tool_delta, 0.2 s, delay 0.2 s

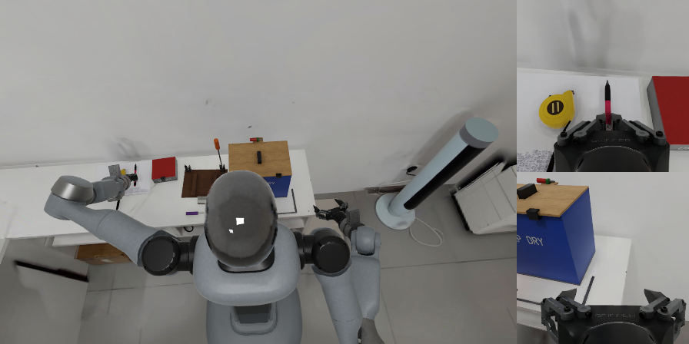R 288 1123 487, -27 60 75, 95 5 31, 102. L -653 1267 707, -11 76 64, 98 -1 18, 9. Camera 1323, 0 87 50, 100 0 0

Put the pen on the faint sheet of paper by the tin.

L487496521501499501491
